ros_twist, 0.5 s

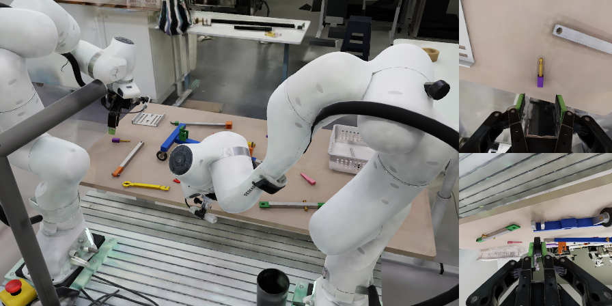R 177 -78 78, 68 -20 -71, 29 96 1, 12. L 411 467 63, -8 24 -97, -95 -31 0, 53. Camera -731 -326 829, 80 24 -55, 29 -96 0

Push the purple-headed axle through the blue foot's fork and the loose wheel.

right_twist: {linear: {x: -0.004, y: 0.005, z: -0.028}, angular: {x: -0.02, y: 0.00, z: 0.05}}
right_gripper: {position: 0.000}
left_twist: {linear: {x: 0.000, y: 0.000, z: 0.000}, angular: {x: 0.00, y: 0.00, z: 0.00}}
left_gripper: {position: 0.053}
